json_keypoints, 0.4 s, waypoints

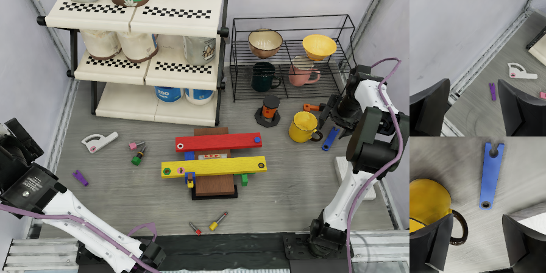R 373 -420 73, 18 -6 -98, -54 -84 -5, 66. L 159 475 353, 72 61 -33, 65 -76 0, 64. Camera -193 21 953, 53 0 -85, -2 -100 -1
{"right": {"points": [351.7, -413.0, 190.9, 396.7, -384.0, 75.3, 350.3, -455.9, 71.0]}, "left": {"points": [73.0, 401.7, 392.2, 186.5, 443.4, 353.0, 132.0, 507.2, 353.1]}}

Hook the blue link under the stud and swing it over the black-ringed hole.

{"right": {"points": [359.4, -423.1, 175.7, 410.0, -404.5, 60.2, 360.1, -475.2, 59.3]}, "left": {"points": [73.0, 401.6, 392.0, 186.5, 443.4, 353.0, 132.0, 507.3, 353.1]}}
